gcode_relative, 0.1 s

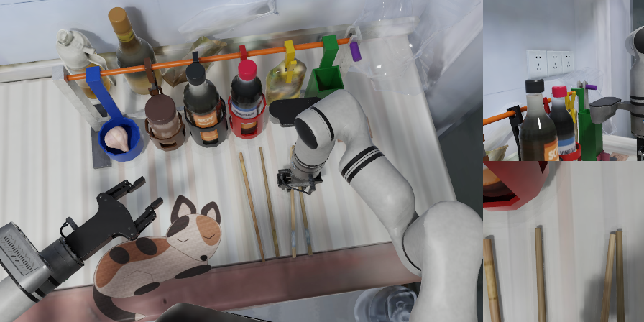R 391 -58 14, -1 0 -100, 31 -95 0, 25. L 269 194 208, 81 -57 -13, -58 -81 -4, 39. Camera 137 6 892, 31 7 -95, 21 -98 0

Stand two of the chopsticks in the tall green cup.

T1 G91 G1 X-0.1 Y0.4 Z-1.7 A0.0 B0.0 C0.0 S24.0
T2 G91 G1 X0.0 Y0.0 Z0.0 A0.0 B0.0 C0.0 S39.8
